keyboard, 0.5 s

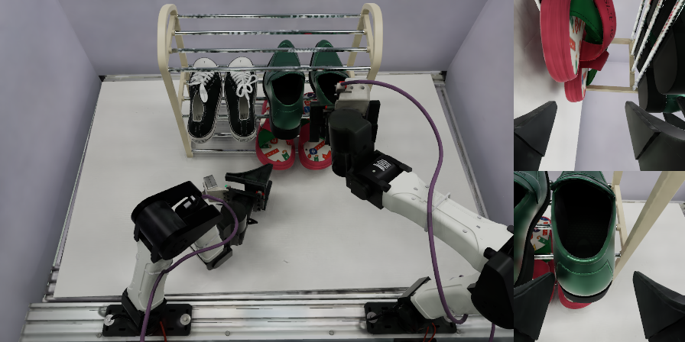R 182 683 535, 9 24 97, 99 -10 -7, 86. L 16 855 480, 26 8 96, 0 -100 8, 72. Camera 952, -1 87 50, 100 1 0

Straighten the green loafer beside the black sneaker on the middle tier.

R> a6 r17 s36 i1 q2 j1
